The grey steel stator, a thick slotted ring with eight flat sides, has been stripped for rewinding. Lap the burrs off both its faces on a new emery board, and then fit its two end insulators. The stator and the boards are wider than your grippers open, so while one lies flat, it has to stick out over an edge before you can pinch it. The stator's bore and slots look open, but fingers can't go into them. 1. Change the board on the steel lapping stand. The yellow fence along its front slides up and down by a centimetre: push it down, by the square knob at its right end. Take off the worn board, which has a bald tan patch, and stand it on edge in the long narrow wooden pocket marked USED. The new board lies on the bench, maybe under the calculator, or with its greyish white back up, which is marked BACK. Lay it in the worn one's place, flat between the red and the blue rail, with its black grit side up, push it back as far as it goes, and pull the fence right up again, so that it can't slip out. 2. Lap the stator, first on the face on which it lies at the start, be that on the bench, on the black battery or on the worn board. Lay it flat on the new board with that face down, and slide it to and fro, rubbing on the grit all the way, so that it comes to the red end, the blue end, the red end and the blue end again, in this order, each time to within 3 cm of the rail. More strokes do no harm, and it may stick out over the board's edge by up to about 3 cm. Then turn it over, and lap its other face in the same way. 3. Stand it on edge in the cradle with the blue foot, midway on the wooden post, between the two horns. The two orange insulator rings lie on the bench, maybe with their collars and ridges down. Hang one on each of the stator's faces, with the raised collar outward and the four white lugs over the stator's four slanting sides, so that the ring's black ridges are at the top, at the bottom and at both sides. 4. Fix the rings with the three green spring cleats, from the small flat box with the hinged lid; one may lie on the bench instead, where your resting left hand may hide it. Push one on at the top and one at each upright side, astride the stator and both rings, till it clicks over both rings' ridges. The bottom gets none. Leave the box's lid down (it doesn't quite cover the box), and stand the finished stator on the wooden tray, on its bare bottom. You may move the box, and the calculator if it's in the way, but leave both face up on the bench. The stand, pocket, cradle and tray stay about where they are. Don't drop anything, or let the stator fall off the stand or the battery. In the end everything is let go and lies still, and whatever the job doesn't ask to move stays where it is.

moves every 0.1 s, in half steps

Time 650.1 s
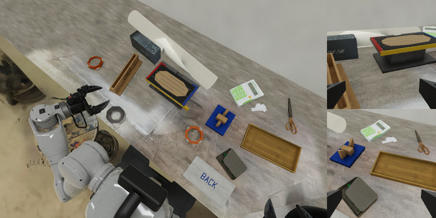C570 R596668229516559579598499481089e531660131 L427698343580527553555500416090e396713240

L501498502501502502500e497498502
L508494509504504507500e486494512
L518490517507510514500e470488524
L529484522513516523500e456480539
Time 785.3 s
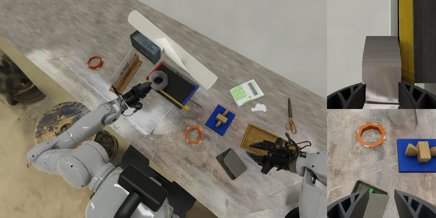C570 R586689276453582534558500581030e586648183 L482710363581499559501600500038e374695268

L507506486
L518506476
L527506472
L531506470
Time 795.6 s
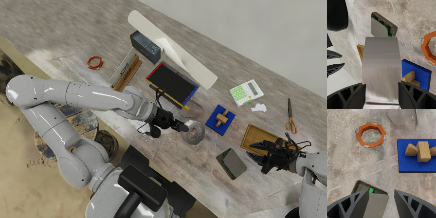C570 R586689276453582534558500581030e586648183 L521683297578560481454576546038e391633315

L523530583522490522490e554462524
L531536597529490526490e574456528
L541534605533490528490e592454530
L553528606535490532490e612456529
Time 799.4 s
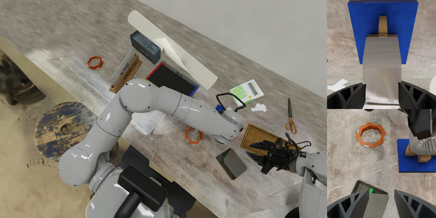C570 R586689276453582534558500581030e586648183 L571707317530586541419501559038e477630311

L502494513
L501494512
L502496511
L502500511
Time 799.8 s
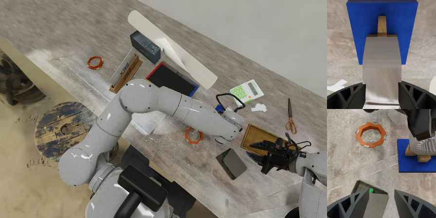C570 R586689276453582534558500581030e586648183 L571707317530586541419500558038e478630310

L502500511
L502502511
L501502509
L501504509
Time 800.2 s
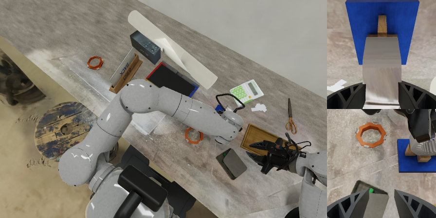C570 R586689276453582534558500581030e586648183 L572708318531585542419501558038e478630310

L500504507
L500504507
L498502508
L498502508
L500502507
L500502507
L498502508
L498502508
L499502506
L499502506
L498502508
L498502508
L497502507
L499502506
L498502508
L498502508
L499502506
L499502506
L498502508
L498502508
L498502508
L499502506
L499502506
L499502506
L498502508
L497502507503500501524
L499502506503500501524
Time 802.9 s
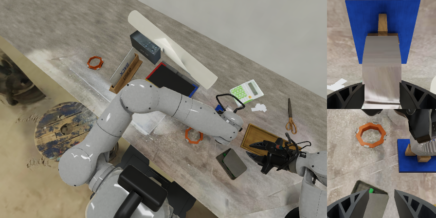C570 R586689276453582534558500581030e586648183 L572708318531585543419500558048e478630310

L496502505501500502520
L497502502
L487470487
L474438472
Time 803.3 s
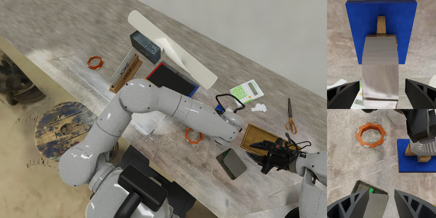C570 R586689276453582534558500581030e586648183 L570705316531585542419500558060e477629310

L482448481
L493480497
L495500503
L495500503
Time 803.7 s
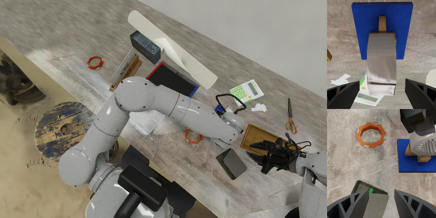C570 R586689276453582534558500581030e586648183 L569700314531585543419500559060e476626310

L497500502
hold
L498466501500500500475
L498432501500500500475
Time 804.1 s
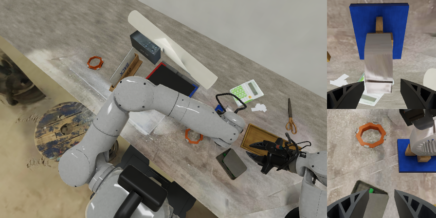C570 R586689276453582534558500581030e586648183 L568697314530585543419499559043e475625310

L504442502501500497486
L505476504
hold
hold
L480524499489492502500e492510513
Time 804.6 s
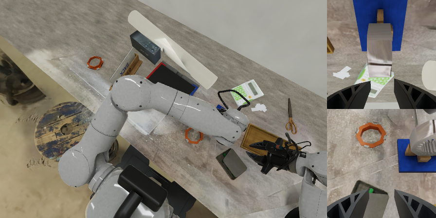C570 R586689276453582534558500581030e586648183 L568692315530585542418500558036e473624311

L425588492466472506500e468538545
L355654473442448517500e438570577
L308680449429438527500e416592584
L310656434436442530500e413592572
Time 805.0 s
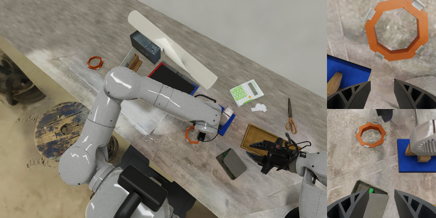C570 R586689276453582534558500581030e586648183 L540720307509599513403506523036e462634322

L364600443458460523500e436566545
L438542471482484512500e472532516
L486510493495498503500
hold
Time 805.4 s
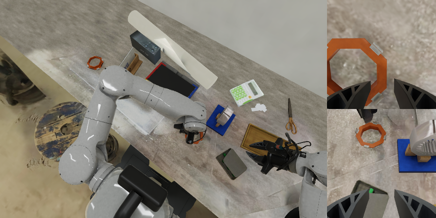C570 R586689276453582534558500581030e586648183 L527728302500600500401500511036e455642327

hold
hold
L502518499e503510501
L500552500e508526502
L496564498e510530501
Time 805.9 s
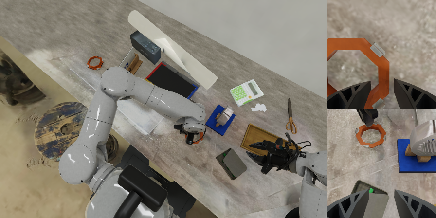C570 R586689276453582534558500581030e586648183 L527734302501600500401501511036e456644327

L495540496e507520500
L499512498
hold
hold
hold
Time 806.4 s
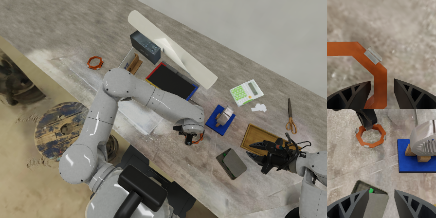C570 R586689276453582534558500581030e586648183 L527737302500600500401500511036e456646327

L502500499500500500465
L502500499500500500465
L502500499500500500479
L502500499500500500489
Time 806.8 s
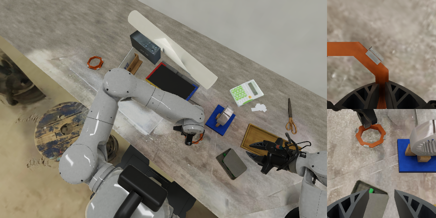C570 R586689276453582534558500581030e586648183 L527737302500600500401500511013e456645327

L500500500500500500489
L500500500500500500489
hold
L500474500
L500448500499500498490
L503436498492500491490
L501440494486498486490
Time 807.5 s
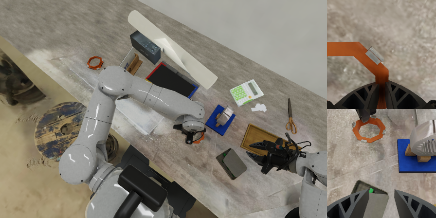C570 R586689276453582534558500581030e586648183 L527728301503600495401503510013e452643328

L497452492480496480490e435482514
L499462488475496476490e428494514
L494468492475494476490
L497470488475494476490
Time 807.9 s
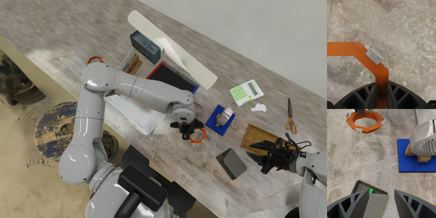C570 R586689276453582534558500581030e586648183 L527721298520596478402521505013e439643331

L495472484473494477490
L495472484473494477490
L493472486473494477490
L495472484472496475490
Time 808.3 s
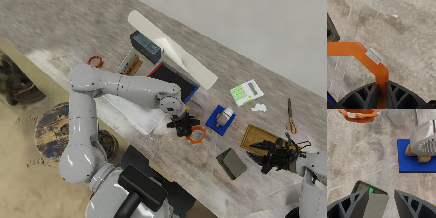C570 R586689276453582534558500581030e586648183 L527714295536585462408538497013e425648331

L495472484473494474490
L493474486475494476490
L492472484473494477490
L495472484473494477490
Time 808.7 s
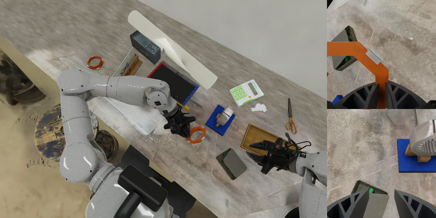C570 R586689276453582534558500581030e586648183 L526708291552568449416552485013e414653329

L493484490484496487490
L495498496
hold
hold
R489504502499498503500e501502504
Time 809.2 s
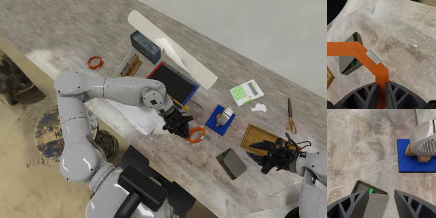C570 R586690276453581534558500581030e587648184 L526707291555564446418554481013e411654328

R467514508498494516500e504506514
R436528516495488532500e507512529
R414540523494486545500e511522543
R395542526493486558500e511536550
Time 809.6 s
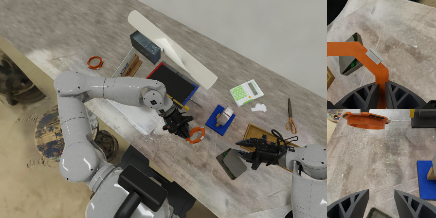C570 R571695280430566527549517586030e588652189 L526707291555564446418554481013e411654328

R388540526492488568500e508548552
R390534529494492574500e505560552
R400528530494498574500e500570548
R416524529492504572500e493574540
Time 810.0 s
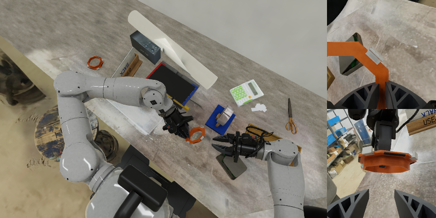C570 R550700286405522522530541586030e588664199 L526707291555564446418554481013e411654328

R434520527492508568500e489572531
R453518524493510558500e485566522
R470516520494510542500e487552513
R484512513497508524500e490532507
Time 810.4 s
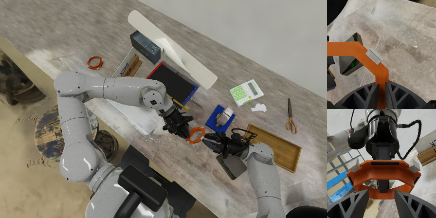C570 R541702290405488528518554582030e586675203 L526707291555564446418554481013e411654328

R494504506499504510500e497514502
hold
hold
hold
hold
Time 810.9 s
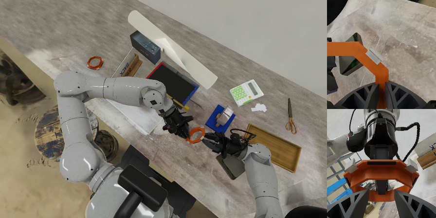C570 R540703290406486529517554582030e586677203 L526707291555564446418554481013e411654328

R500500500500500500540
R500500500500500500540
R500500500500500500540
R500500500500500500528
